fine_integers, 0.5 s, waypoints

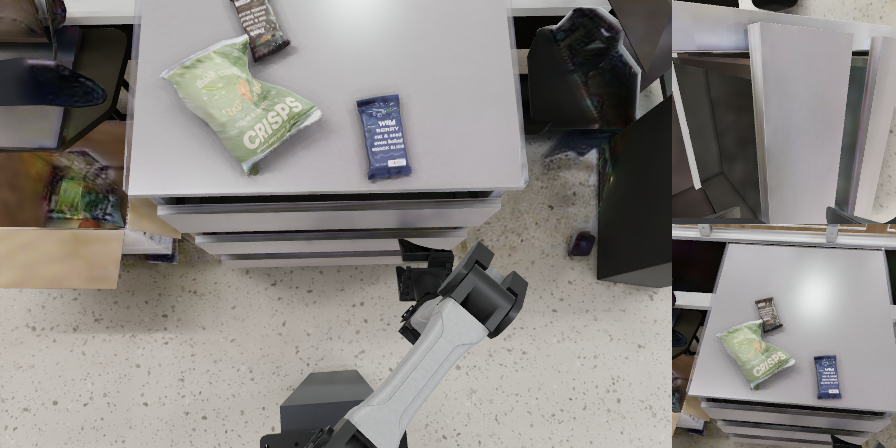R 321 -166 -345, 76 -4 -65, -65 4 -76, 74. Camera 147 -13 742, 23 -2 -97, -8 -100 0
32099,-16599,-34529,-16588,17686,-8071,7400

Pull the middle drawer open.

34747,-16428,-36892,-16610,17697,-7953,7400
